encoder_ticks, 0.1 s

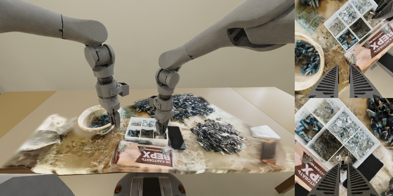R joints 27 -8 -138 -78 143 -54 -13, 233 -61 66, 0 -1 -100, 64 -77 1, 21. L joints -33 42 123 -101 -126 73 17, 195 183 161, 0 0 -100, -71 -70 0, 32. Base. Camera -230 25 598, 84 0 -55, 0 -100 0
2356,1963,476,1159,3670,1430,1896,21,1672,2523,3446,901,615,2874,2242,32,0,0,2048

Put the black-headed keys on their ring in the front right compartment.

2348,1954,471,1144,3668,1450,1890,16,1672,2523,3446,901,615,2874,2242,34,0,0,2048
